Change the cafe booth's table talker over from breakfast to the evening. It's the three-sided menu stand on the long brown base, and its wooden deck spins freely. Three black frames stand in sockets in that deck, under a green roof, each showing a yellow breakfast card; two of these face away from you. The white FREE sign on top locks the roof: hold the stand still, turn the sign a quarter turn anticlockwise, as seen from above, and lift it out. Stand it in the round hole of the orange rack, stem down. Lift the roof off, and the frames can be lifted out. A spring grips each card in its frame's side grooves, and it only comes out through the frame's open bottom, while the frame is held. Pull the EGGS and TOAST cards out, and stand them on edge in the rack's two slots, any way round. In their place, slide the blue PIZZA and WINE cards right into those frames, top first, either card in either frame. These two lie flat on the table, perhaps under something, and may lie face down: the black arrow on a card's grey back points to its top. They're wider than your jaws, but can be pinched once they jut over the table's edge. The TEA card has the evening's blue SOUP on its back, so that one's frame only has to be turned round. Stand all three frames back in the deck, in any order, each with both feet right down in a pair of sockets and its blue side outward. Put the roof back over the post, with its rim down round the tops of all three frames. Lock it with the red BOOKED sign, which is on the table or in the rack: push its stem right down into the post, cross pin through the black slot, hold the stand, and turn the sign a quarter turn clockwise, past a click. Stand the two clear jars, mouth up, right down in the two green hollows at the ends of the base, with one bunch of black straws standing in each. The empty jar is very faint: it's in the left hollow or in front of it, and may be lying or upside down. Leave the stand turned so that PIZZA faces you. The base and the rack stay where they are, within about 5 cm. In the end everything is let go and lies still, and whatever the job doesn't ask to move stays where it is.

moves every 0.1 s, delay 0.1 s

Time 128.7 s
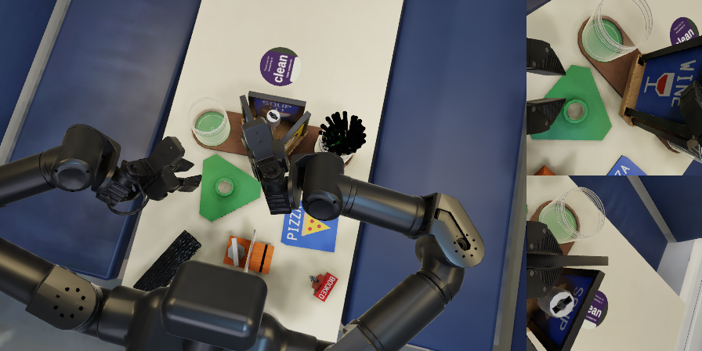C580 R495764324477571567594499533014e588719251 L458777299536590525557500418029e357717266

R501503498
R501502499
R501502499
R501502500
R501502500
R501503499
R501503499
R501502500
R501502500
R501502499
R501502499
R501502500
R501502500
R501502499
R501502499
R501502500
R501502500
R501502499
R501502499
R501502500
R501502500
R501502499
R501502499
R501502500
R502504499500501499506
R503506498
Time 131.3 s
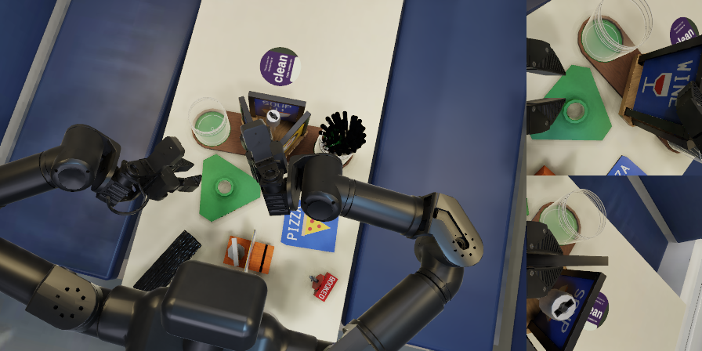C580 R495764324478571567595499533014e588719251 L458777299536590525557500418029e357717266

R501508498
R501508498
R501507499
R502507499
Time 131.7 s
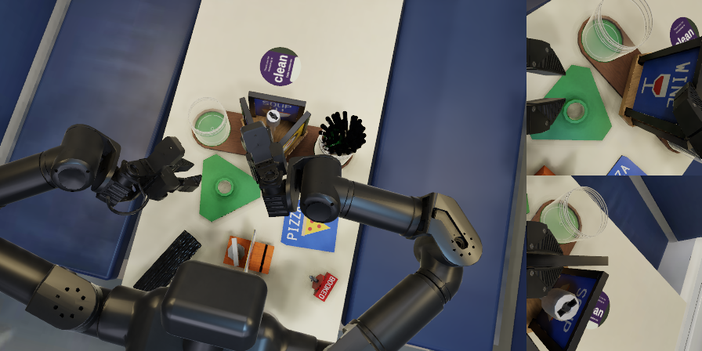C580 R495765323478571567595498532014e587720251 L458777299536590525557500418029e357717266

R502506499
R502505499
R502505499
R502505499
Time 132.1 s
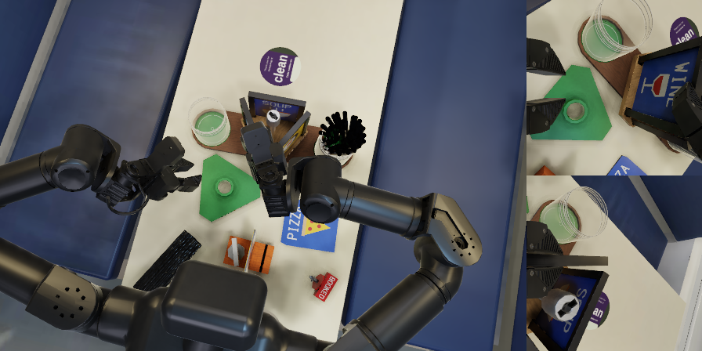C580 R495765324478570568595499533014e588720251 L458777299536590525557500418029e357717266

R502505499
R502505499
R502505499
R502505499
R502505498498501499500
R502506497
R502507498
R502509498
R502509498
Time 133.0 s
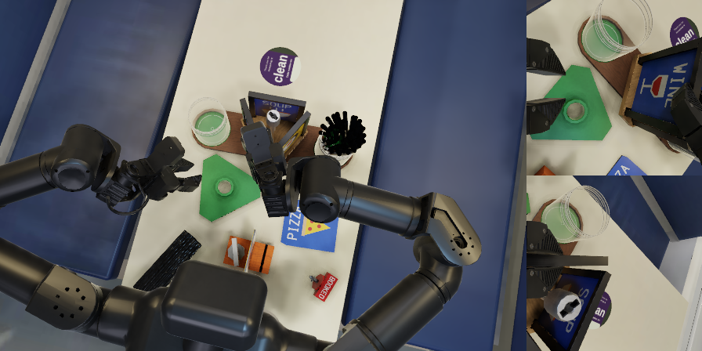C580 R495767323479571567595499532014e587721251 L458777299536590525557500418029e357717266

R502506498
R502504499
R502504499
R502504499
R502504499
R502504499
R502503499
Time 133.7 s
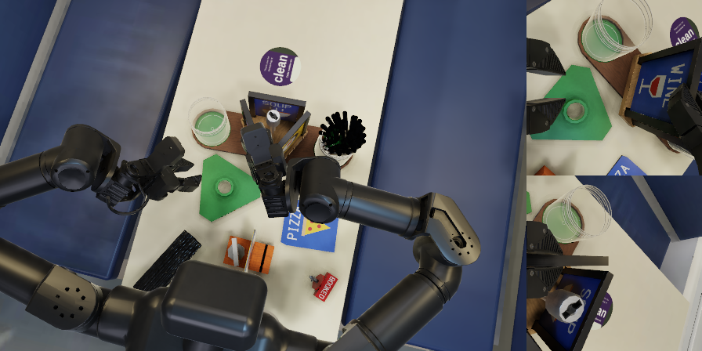C580 R495768323478571567595499532014e587721251 L458777299536590525557500418029e357717266

R501502499
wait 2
R501503500
R500506501499500500500
R500507502498500499500
R500504502
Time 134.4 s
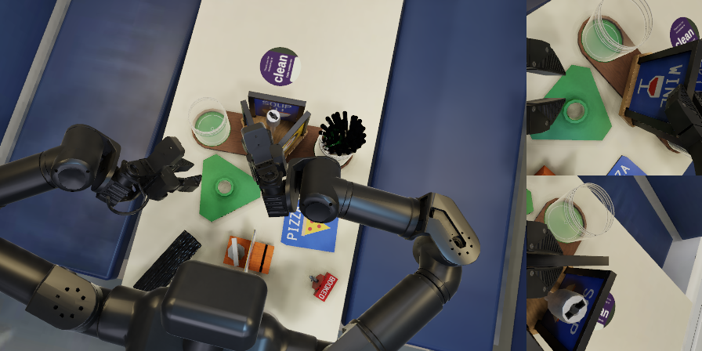C580 R496769323479572566595499532014e587722251 L458777299536590525557500418029e357717266

R499502500
R500502499
R500502499
R500502499
R500502499
R500502499
R500502499
R500502499
R500502499500500500521
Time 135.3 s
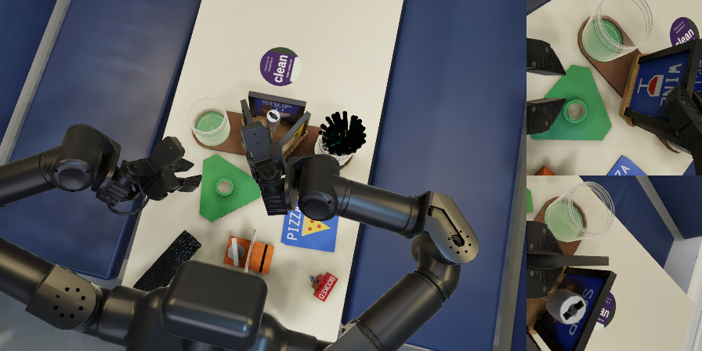C580 R496769324479572566595498532014e587722251 L458777299536590525557500418029e357717266

R500502499500500500521
R500501500500500500516
R500499500500500500506
hold
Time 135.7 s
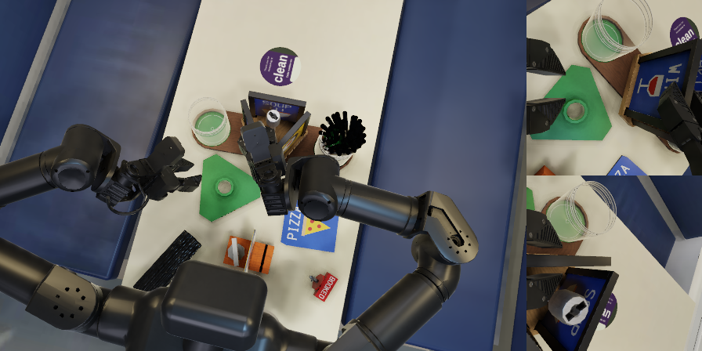C580 R496770323479573565595498532033e587721251 L458777299536590525557500418029e357717266

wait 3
R501485495
R503471490
R503467491
R509468492502501501500
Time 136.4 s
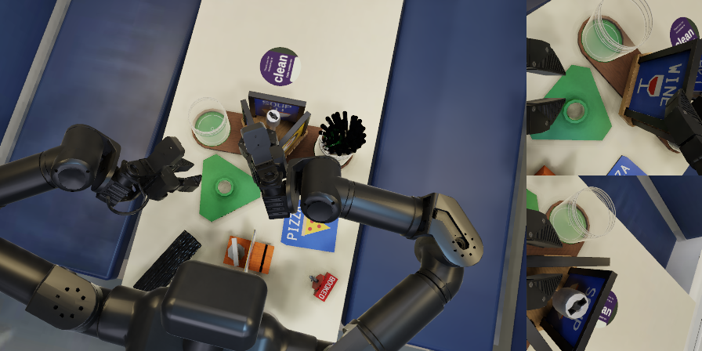C580 R497763320480573565595499532033e589718250 L458777299536590525557500418029e357717266

R515469491
R519466492501502500500
R512477495
R515480495502502500500
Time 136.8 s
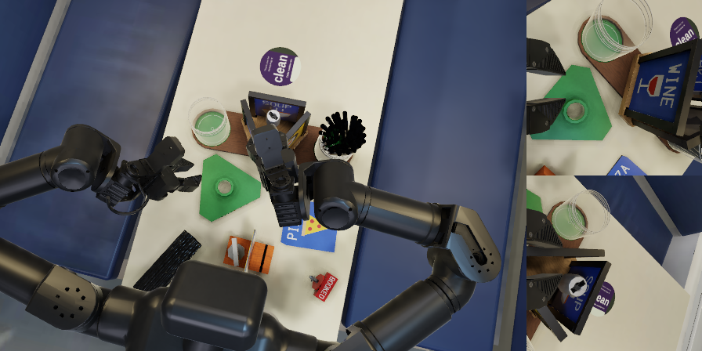C580 R502753316481573565596499530033e593713246 L458777299536590525557500418029e357717266

R523480490501502501500
R529475491502503501500
R519482494502502500500
R520488493501503500500 L512492505502497498500
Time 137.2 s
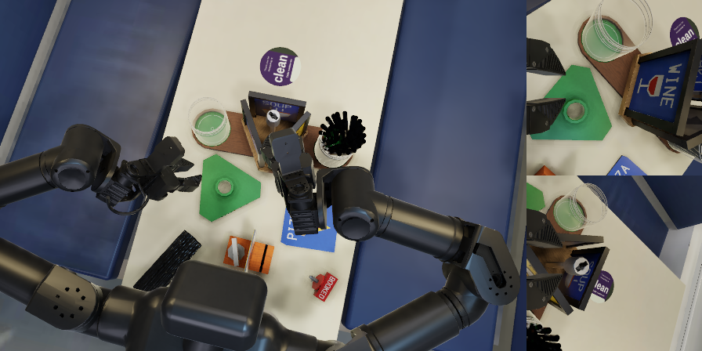C580 R511746313482573567596499526033e598709238 L458777299536590525557500418029e357717267

R527490489501503500500 L524483510504494496500
R534488488502504501500 L530480510504494495500
R522491491 L520487506502496497500
R523497491501502500500 L520487505502496497500
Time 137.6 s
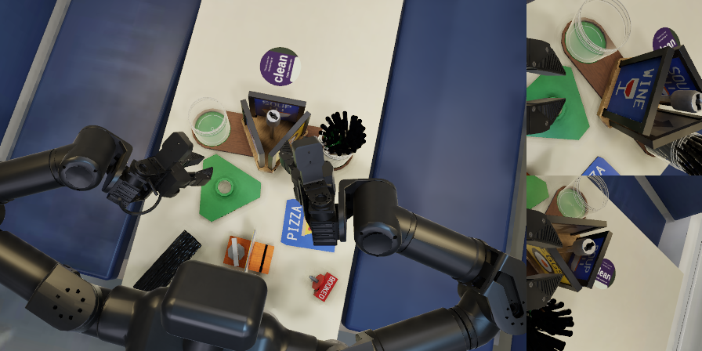C580 R522742308485572568598499522033e604708226 L467771303539587532563500423029e361718272

R528501488 L526483509504495495500
R535502487501503500500 L531481509504495495500
R524501491 L520488505503497497500
R522505490 L522489503503497496500
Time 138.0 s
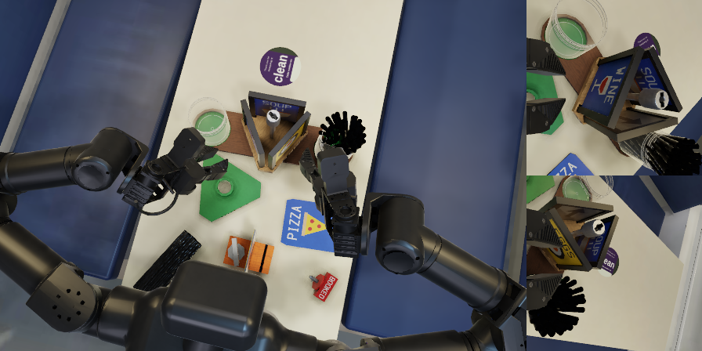C580 R533743304487571569598499519033e608707212 L477765306541583538569499427029e367719278

R527509488 L528487506504496495500
R534510486500502500500 L534487503504497495500
R523507490 L522491502502498497500
R510503496 L522490505505497494500
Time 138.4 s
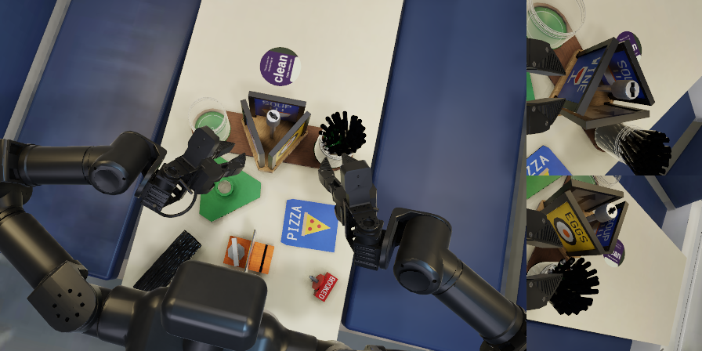C580 R542746299487571569598499519033e610707200 L487760308544578544572498431029e373720283

L527485512510493489500
L522492503506496492500
L522499501504498495500
L528497509507497495500
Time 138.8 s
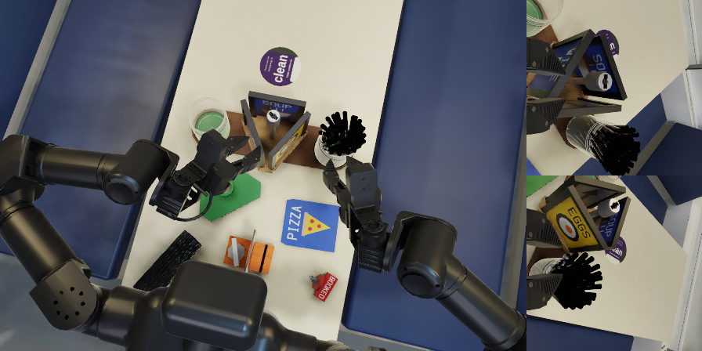C580 R544747299488571569598499518033e610707197 L496755312549568555577497436029e378723287

L526501506504498496500
L521507504500501500500
L518509504498502504500
L516507503497502504500
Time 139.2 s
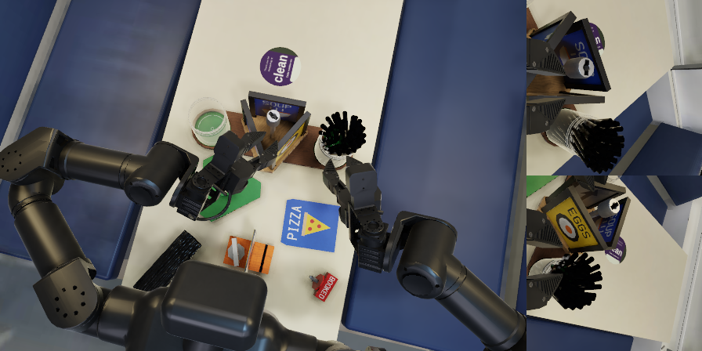C580 R544747299488571569598499518033e610707197 L506756314550564558577497436029e387726291

L513505504498501503500
L510505503499501503500e512489507
L508504501499501503500e510488506
L507502502
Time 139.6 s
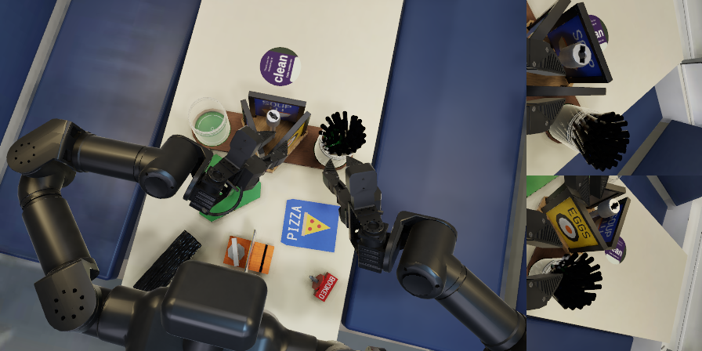C580 R544746299488571569598499518033e610707197 L512759315548568555576499435029e393724295

L506502502499501501500
L506502501499501502500
L506502501
L506502501499501501500
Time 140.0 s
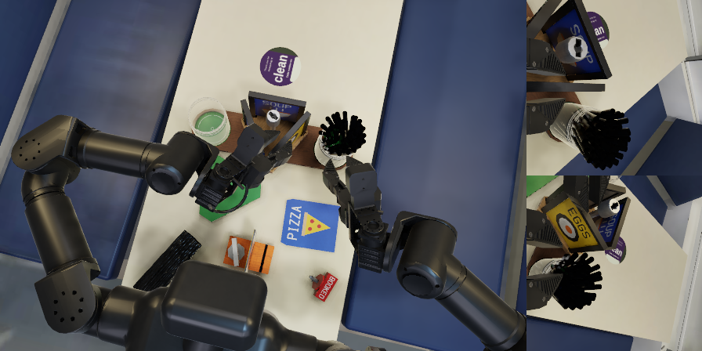C580 R544746299488571569598499518033e610707197 L514759315548570554575500434029e396722296

L503502501e503491502
Le501491501
hold
hold
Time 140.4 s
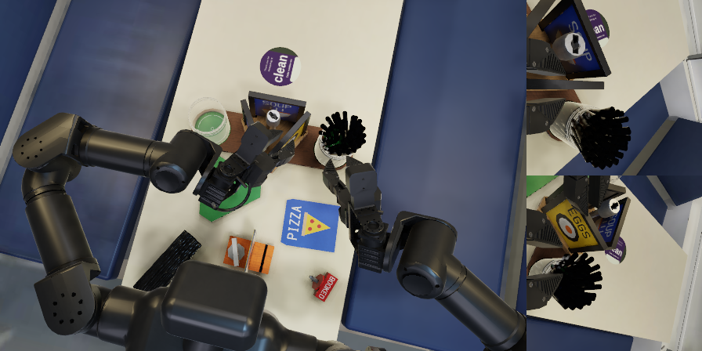C580 R544746299488571569598499518033e610707197 L515760316547570553575500434029e397720297

hold
L502506503
L503512506
L501511505
L502511503
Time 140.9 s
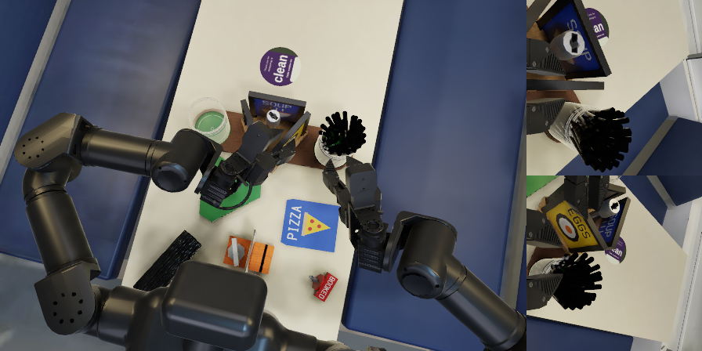C580 R544746299488571569598499518033e610707197 L515763317548570553575500433029e397721297

L503510504
L502511504500499501500
L501507503
L501506503
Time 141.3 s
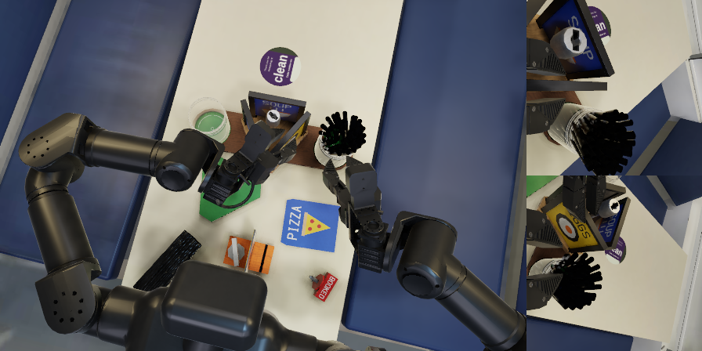C580 R544746299488571569598499518033e610707197 L516766318547570553575500434029e398723297

L501507504e501497501
L502508504e502498501
L502507504
L502506504
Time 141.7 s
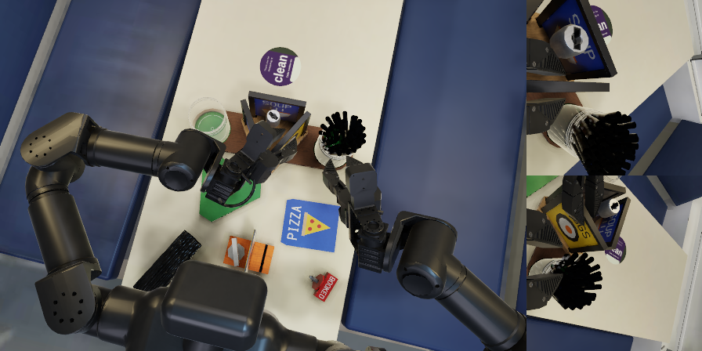C580 R544746299488571569598499518033e610707197 L517768320547570554575500434029e399723297

L501505502500500501470
L500502501500500501470
L500501500500500500479
L500501500500500500487
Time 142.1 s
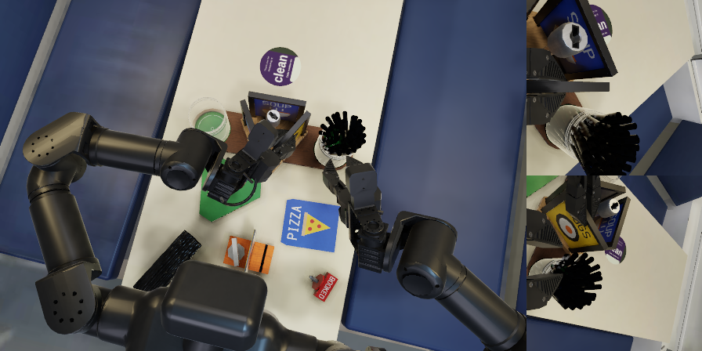C580 R544746299488571569598499518033e610707197 L517769320547571553575501434014e399723297

L500501501500500500486
L500501500500500500486
L499501500
L499501500
L500501500
L500501500
hold
L497501498500508500490
L494501495500516500490
L491500496500519501490
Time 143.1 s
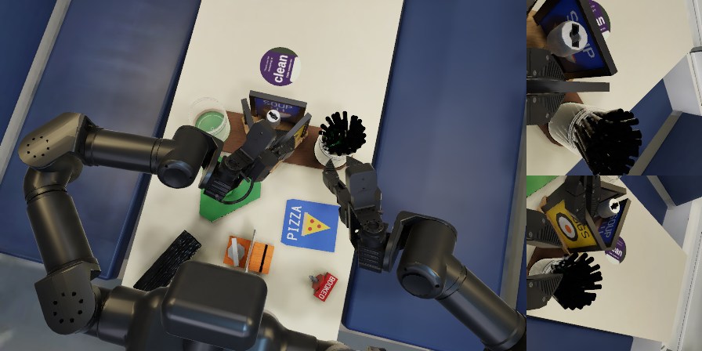C580 R544746299488571569598499518033e610707197 L517769319553570547567500425014e395721296

L491500496500519501490
L490500498500519500490
L490501498500518500490
L490501499500518501490
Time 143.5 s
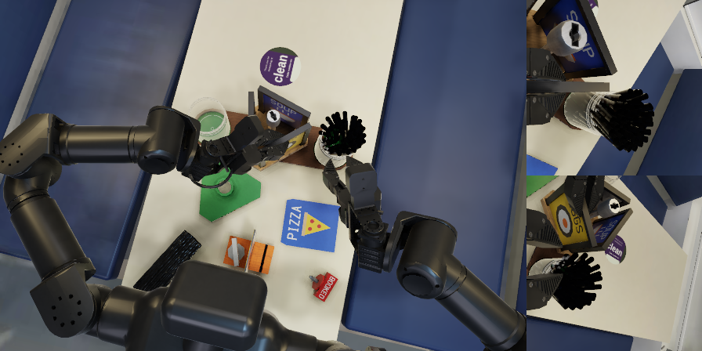C580 R544746299488571569598499518033e610707197 L514769317563570532545500411014e388718293

L490500499500519501490
L490500500500519501490
L490501501500518500490
L490501502500518500490
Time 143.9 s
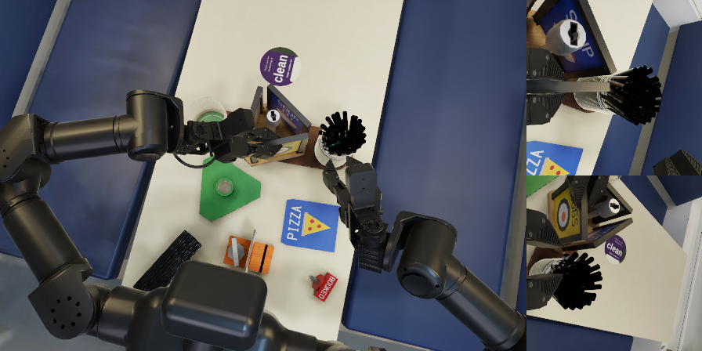C580 R544746299488571569598499518033e610707197 L510769316570571513518501402014e384715291

L490501503500518500490
L490501503500518500490
L491501504500518500490
L491501505500518500490
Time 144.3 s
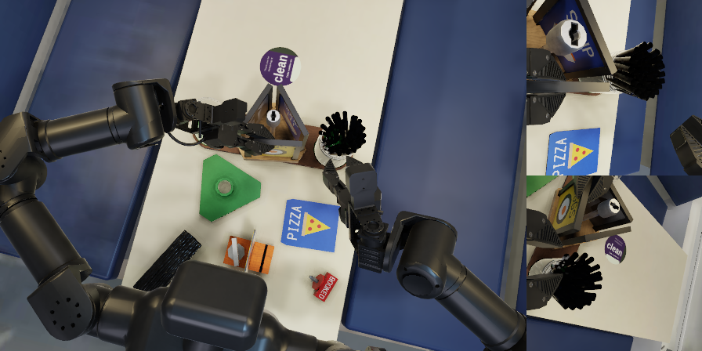C580 R544746299488571569598499518033e610707197 L505769316570570491486501401014e384714291

L492501505500518501490
L492501506500518501490
L492501506500518500490
L496495505500510500490
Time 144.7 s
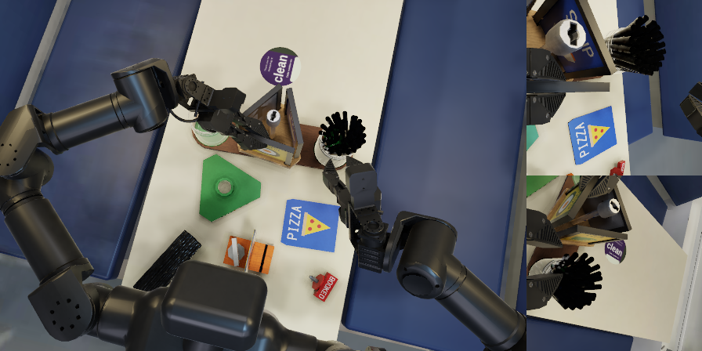C580 R544746299488571569598499518033e610707197 L502769317564571472459501409014e387714293

L500489504
L501484502
L501483501
L500475493
